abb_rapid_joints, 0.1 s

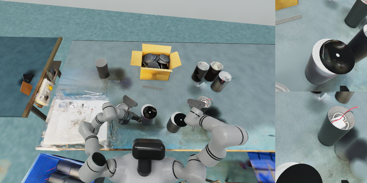R joints -34 -36 -54 -120 -61 -46 248, 302 -344 215, 27 -35 -90, -36 -90 25, 0. L joints -55 -97 83 112 110 107 -208, 324 20 193, 21 -53 -82, -69 -68 26, 0. Camera -82 45 1189, 53 0 -85, 2 -100 2
T_ROB_R: MoveAbsJ [-33.5,-35.5,-54.4,-120.4,-60.9,-45.5,248.4], vmax, fine, tool0;
T_ROB_R: g_MoveTo 0.0;
T_ROB_L: MoveAbsJ [-54.8,-97.4,83.3,112.4,110.0,107.2,-207.9], vmax, fine, tool0;
T_ROB_L: g_MoveTo 0.0;

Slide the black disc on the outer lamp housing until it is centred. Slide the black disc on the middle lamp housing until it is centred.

T_ROB_R: MoveAbsJ [-35.8,-39.9,-52.7,-118.4,-58.5,-45.6,250.0], vmax, fine, tool0;
T_ROB_L: MoveAbsJ [-58.5,-97.9,85.2,109.1,109.7,105.8,-208.6], vmax, fine, tool0;
